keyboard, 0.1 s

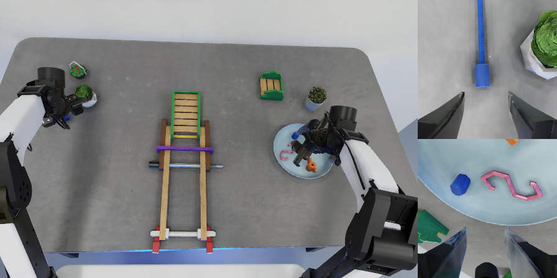R 322 760 429, -24 83 50, -57 29 -77, 35. L -381 785 496, -22 89 39, 85 -2 52, 43. Camera 842, 7 88 48, 100 -8 0

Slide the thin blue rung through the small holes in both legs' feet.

R> d5 f2 w4 k2 e4 j1 x1 L> f1
